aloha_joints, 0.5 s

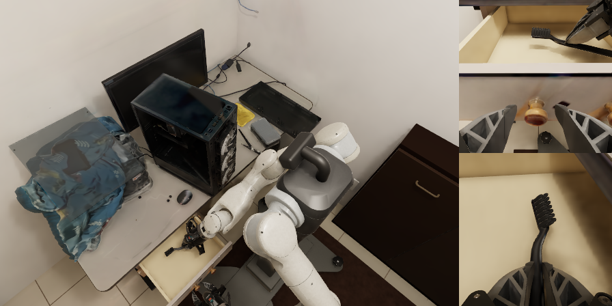R joints -49 -105 -8 -60 52 34 -24, 298 322 -72, 36 55 -75, 91 -37 16, 11. L joints 150 -83 -127 -98 -20 -13 -38, 128 411 -61, 84 -7 -54, -8 -100 0, 42. Camera -70 463 1194, 35 -43 -83, -77 -64 1
[2.625, -1.456, -2.215, -1.712, -0.341, -0.233, -0.668, 0.50, -0.849, -1.838, -0.142, -1.041, 0.909, 0.589, -0.414, 0.13]

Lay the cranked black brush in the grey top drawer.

[2.625, -1.456, -2.215, -1.712, -0.341, -0.233, -0.668, 0.51, -0.861, -1.858, -0.160, -0.981, 0.899, 0.558, -0.390, 0.28]
